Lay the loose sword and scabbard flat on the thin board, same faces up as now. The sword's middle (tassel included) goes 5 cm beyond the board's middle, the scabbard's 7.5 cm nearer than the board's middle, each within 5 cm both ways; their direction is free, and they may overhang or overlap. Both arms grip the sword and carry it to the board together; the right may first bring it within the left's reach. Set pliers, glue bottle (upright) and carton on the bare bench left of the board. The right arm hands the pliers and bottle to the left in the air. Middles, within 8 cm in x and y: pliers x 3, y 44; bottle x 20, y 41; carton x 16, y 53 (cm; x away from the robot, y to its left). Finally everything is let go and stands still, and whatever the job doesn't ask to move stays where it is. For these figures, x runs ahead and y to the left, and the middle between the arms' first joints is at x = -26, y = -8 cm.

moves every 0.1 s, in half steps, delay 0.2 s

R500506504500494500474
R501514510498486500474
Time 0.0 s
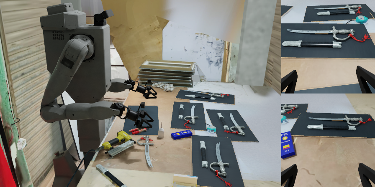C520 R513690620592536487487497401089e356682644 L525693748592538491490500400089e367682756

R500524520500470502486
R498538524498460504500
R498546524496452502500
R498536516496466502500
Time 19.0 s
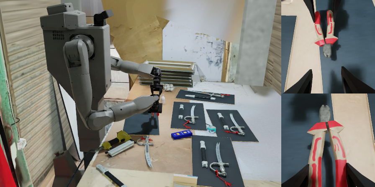C520 R521714716506571570600501491052e423688626 L524698749493570429401501511044e428654829

R502494502
R502496502
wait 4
L497510490500498502500
L494520482
L490538465498498502500
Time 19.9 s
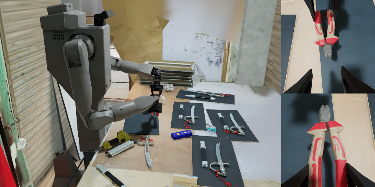C520 R521714717506571571600500491052e423688626 L524699749493571430401500511044e428655829

L489548451
L491546449
L495538452
L503520470
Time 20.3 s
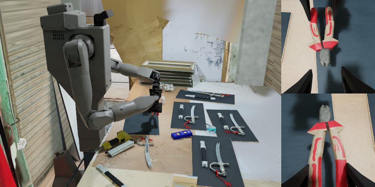C520 R521713717506571571600500491052e423688626 L521707743492571430401498510044e427658825

L507508485
L503500494500498500460
L504500500500498500460
L502498500500500500471
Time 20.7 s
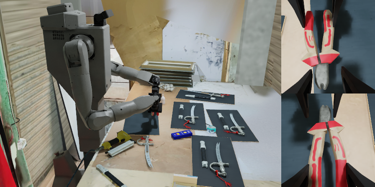C520 R521713717506570571600501491052e423688626 L520712737492570429400498510036e427662821

R504500498 L500498498500502500482
R504500498 L500498500500502500482
L498498500500502500482
L498498500
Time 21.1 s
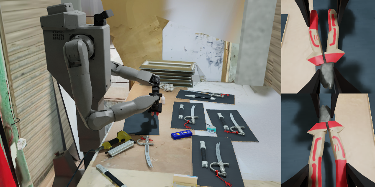C520 R521713717505570571600501492052e423688626 L522712737493571430400499508019e427662821

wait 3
R500502498500500500529
R500502500500500500529
R500502498500500500525
R496504500500500502506 L506498497
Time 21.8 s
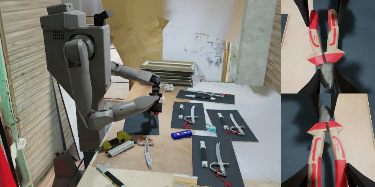C520 R521713717506570571600500491064e423688626 L521712737492571430400498509019e428662821

R494504501 L506494497
R494504501 L504494498
R496504500 L504496498
R498498496 L500498504
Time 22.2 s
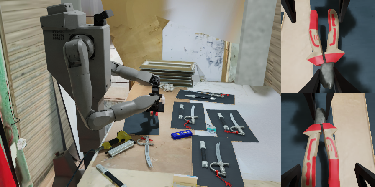C520 R522713717507570571600500491079e424688626 L521713737491571430401497510019e428662821

R497492492 L499500508
R496476476 L489504535498498500490
R494464462 L480508558
R489464433498498500500 L470514598498500500490
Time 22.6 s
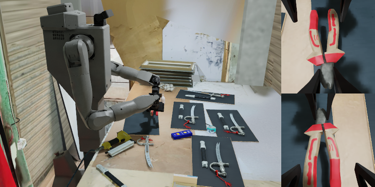C520 R522711717507569572600500491079e423688625 L521712738492571430400498509019e427662822

R481470409496494500500 L454526619498500502490
R467488387494490501472 L449528630498500504490
R476502422494494501472 L463526588
R470512419494492501485 L463522588500500504490
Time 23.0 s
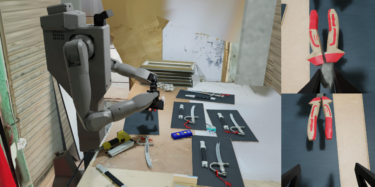C520 R519703704504570572600499494073e422686617 L517712756494568427400500508019e420655829

R477506452498492500500 L477508553
R464510423496488502500 L470510583496498500490
R458514386494486501500 L458522619
R451518354492484501500 L452522643496498500490
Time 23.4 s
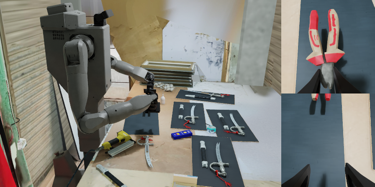C520 R514703691500571570600499501051e417683604 L511715771493567426400499508019e413648836

R449524348490484501500 L443532650
R444522361490482501500e455438390 L442532640496500504490
R444520363490482501500e457428390 L443528634
R441518353490482501500e455420392 L451524636496498502490
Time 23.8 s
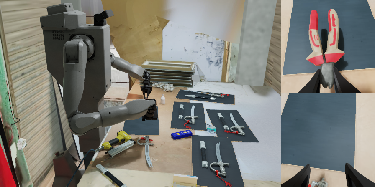C520 R506706664494575566599498511051e410676587 L503718798495565424400500507019e407640841

R440518339490480501500e451412394 L457520637
R437520331490480501500e449406397 L466528618498498500490
R437520329490480499500e452400402 L468540598
R437522327490480501500e455396410 L486544560e526510495
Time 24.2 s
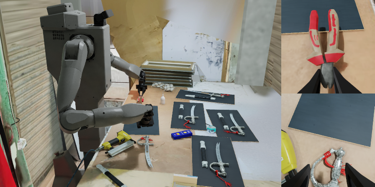C520 R497708642487577563597498524051e403664571 L493723824494562422400499507019e405637842

R435522330490480501500e460392418 L495546533498498498490e529516493
R437520329490480501500e464392425 L502534516
R437518329490480499500e467392433 L511520511
R439518333490480499500e474396442 L509514505
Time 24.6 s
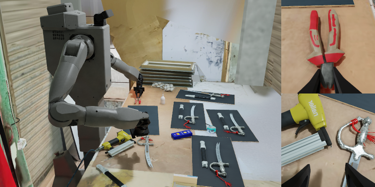C520 R487711615480580557593498536051e395647556 L488732833493561421400498508019e408639841

R438518339490482501500 L498510504
R441516349490484501500 L494510503e507490505
R446514359492484499500 L492510501e507486507
R444516361494484501500 L492510503
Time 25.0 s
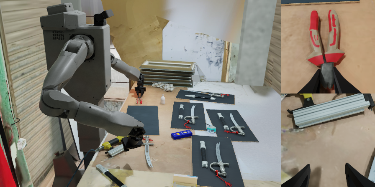C520 R477714584474583549587498549051e391629546 L491732835495561421400500507019e410641840

R444516361492484501500 L492510503
R448522379492486499500 L494508501
R452526400494488501500 L492508501
R459526436496492502500 L494508501
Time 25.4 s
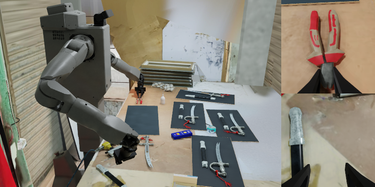C520 R468717557471585543581498559051e389617541 L491732835494561421400500507019e411640841

R477522468496498500500 L496506500
R484512485500496500500e527452485 L496506500e505488508
R501500488e531454487 L494508501e505488508
R515490486e531458487 L494506501
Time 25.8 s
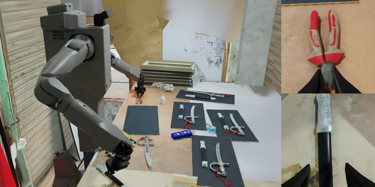C520 R459724547468586540578500562051e390613540 L491732835494561421400500507019e411639841

R517488484e523468492 L498506500
R515490484e516478494 L500504500
R511492487 L498504500
R511492489 L496506500
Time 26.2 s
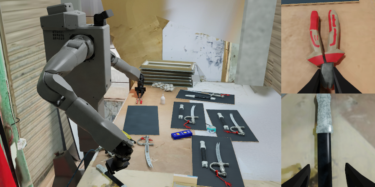C520 R459724548468586540578500563051e393609539 L491732835494561421400500507019e412638842

R511492493 L498506500
R511492493 L498504500
R509494493 L498506500
R504498496 L498506500
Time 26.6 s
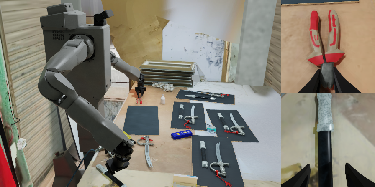C520 R460724547468586539577500563051e394607538 L491732835494561421400500507019e412638842

R502498496e494506503 L498504500
Re494506503 L496506500
Re494506503 L498506500
Re494506503 L498504500
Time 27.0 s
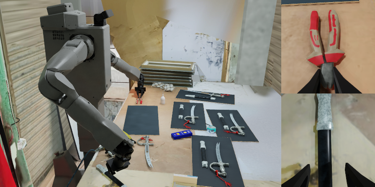C520 R460723546469587539577500563051e395607538 L491732835494561421400500507019e412638842

Re492508503 L496506500
Re492508503 L498506500
Re492508503 L500504500
Re492508503 L498506500
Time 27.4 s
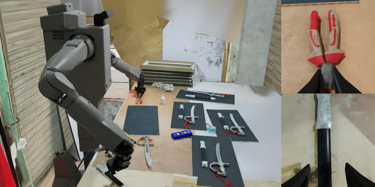C520 R461723546469587539577499563051e395607538 L491732835494561421400500507019e412638842

Re492508503 L496506500
R500500500500500500500 L496506500500498502526
L496506500500498502526
L496506500500500502522
L500502500500500500505
hold
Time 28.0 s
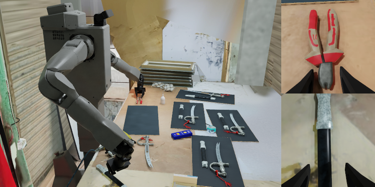C520 R461723546469587539577499563051e395607538 L490733835494561421400499507041e412638842

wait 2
L498498504
L499492508
L503478514
L506462518502500500500
L508454497508508499500
L513452473512512499500
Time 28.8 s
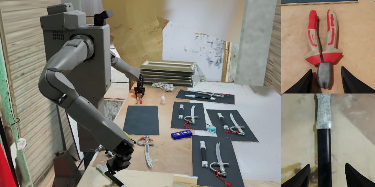C520 R461723546469587539577499563051e395607538 L490732836494561421400499507043e412637843

L511466425514520501535
L505480393516524502535
L509486368518528500521
L514488360518528496500
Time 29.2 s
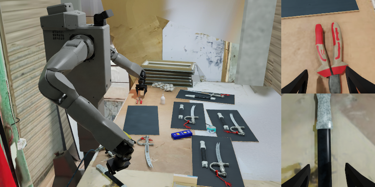C520 R461723546469587539577499563051e395607538 L494724828490568427401500514065e411628847

L523488369516526496500
L528482415508514495500
L536482422507512493500
L526488443510512497500
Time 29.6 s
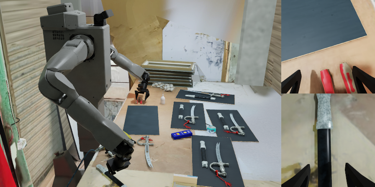C520 R461723546469587539577499563051e395607538 L495724802479575438405499531077e413629847

L523492431508514497500
L529488433506512495500
L537486426508514495500
L532486437508512495500
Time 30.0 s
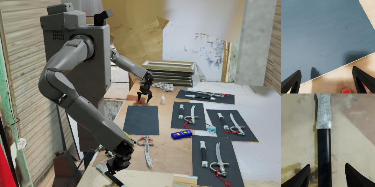C520 R461723546469587539577499563051e395607538 L499724790476580445408499539077e417635843

L547484407509516491500
L557486384513522491500
L568486359517526488500e583584423
L582478337517528486500e604584409
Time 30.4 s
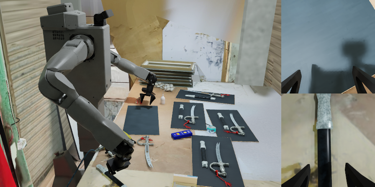C520 R461723546469587539577499563051e395607538 L505723777474584453412498547077e423644838

L593476326518532482500e622578397
L602474315520536480500e639570384
L609472300522538478500e654564370
L615470285524540478500e668554355
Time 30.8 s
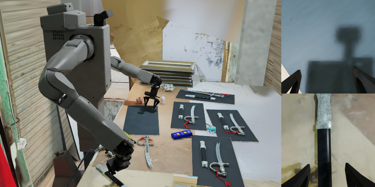C520 R461723546469587539577499563051e395607538 L513724758473589463418499558077e433654827

L624468275523542474500e679542341
L629466264525546471500e688528327
L634464251525548469500e694516314
L639462243527550467500e697500299
